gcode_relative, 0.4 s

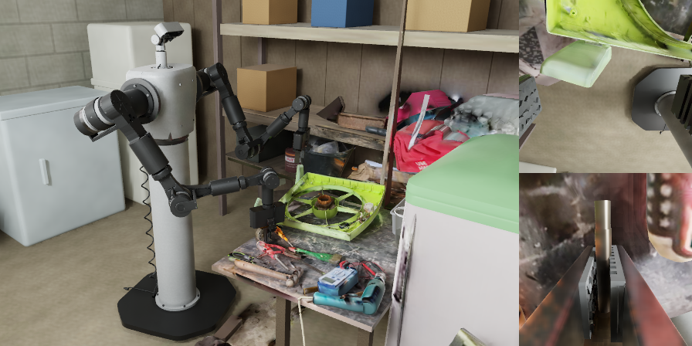R 478 -64 32, -1 2 -100, -67 -74 -1, 7. L 473 429 221, -7 1 -100, -2 -100 -1, 80. Camera 1031 -1677 936, -32 88 -34, 94 34 0

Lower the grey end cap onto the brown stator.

T1 G91 G1 X-0.1 Y-1.7 Z16.2 A-0.1 B0.0 C-0.1 S0.0
